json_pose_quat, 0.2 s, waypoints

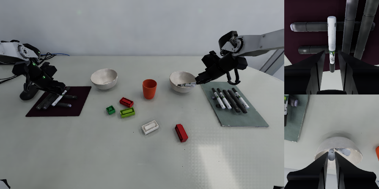R 470 -274 102, 39 21 -90, -47 88 0, 13. L 435 421 52, 22 -2 -98, 16 99 2, 24. Camera 30 -1 463, 70 0 -71, 1 -100 0
{"right": {"position": [0.470, -0.274, 0.102], "rotation": [0.222, -0.236, 0.945, 0.057], "gripper": 0.013}, "left": {"position": [0.435, 0.421, 0.052], "rotation": [0.111, 0.080, 0.991, -0.001], "gripper": 0.024}}

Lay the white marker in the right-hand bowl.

{"right": {"position": [0.471, -0.274, 0.103], "rotation": [0.222, -0.235, 0.945, 0.055], "gripper": 0.000}, "left": {"position": [0.434, 0.421, 0.050], "rotation": [0.108, 0.079, 0.991, -0.002]}}
